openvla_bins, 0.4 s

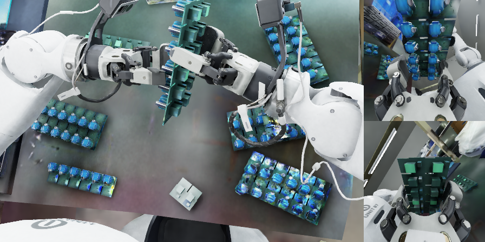R 3 -115 542, -88 -47 10, 31 -39 87, 99. L -17 -82 576, 95 14 -28, -31 39 -87, 73. Camera 843, -17 -26 -95

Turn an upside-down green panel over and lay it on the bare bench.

127 128 127 128 128 128 255 128 128 129 128 126 129 69
